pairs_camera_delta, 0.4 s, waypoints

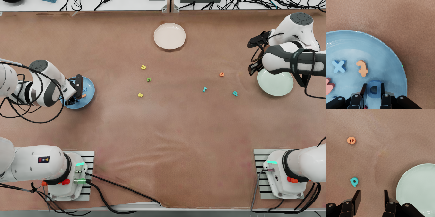R 459 -186 976, 0 31 95, 91 -40 13, 44. L -484 -55 1077, 0 31 95, 6 95 -31, 26. Camera 1027, -1 -32 -95

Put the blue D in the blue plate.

R: position x=+0 y=+0 z=+0 grip=-1 | L: position x=+0 y=+1 z=-1 rotation rx=+0.0 ry=+0.1 rz=+0.0 grip=-22
